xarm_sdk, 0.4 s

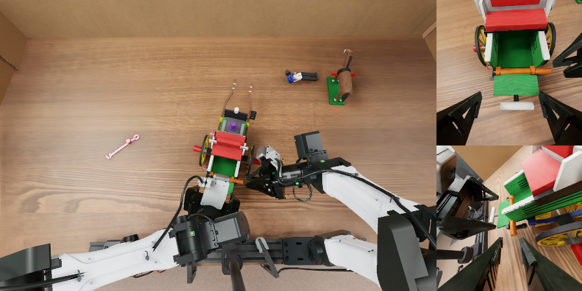R 186 -64 98, -5 89 -45, 81 -23 -54, 30. L 158 36 98, 66 -15 -74, -25 -97 -3, 92. Camera 59 26 791, 32 0 -95, -2 -100 0
right.set_servo_cartesian([186.2, -64.2, 98.0, -129.7, -45.3, 33.7])
right.set_gripper_position(278)
left.set_servo_cartesian([157.9, 36.5, 98.1, -178.0, -42.6, -15.7])
left.set_gripper_position(847)

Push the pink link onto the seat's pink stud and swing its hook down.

right.set_servo_cartesian([193.8, -64.4, 106.9, -130.8, -47.8, 34.8])
right.set_gripper_position(287)
left.set_servo_cartesian([152.7, 27.4, 119.5, -180.8, -44.0, -13.7])
left.set_gripper_position(850)
